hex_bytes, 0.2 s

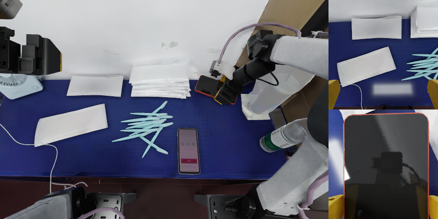R 214 485 343, -39 91 17, 41 0 91, 84. L -268 221 219, 0 88 48, 100 1 -3, 94. Camera 549, 0 89 46, 100 1 0

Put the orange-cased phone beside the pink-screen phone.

7916F67B975681298A303800800800800800800000
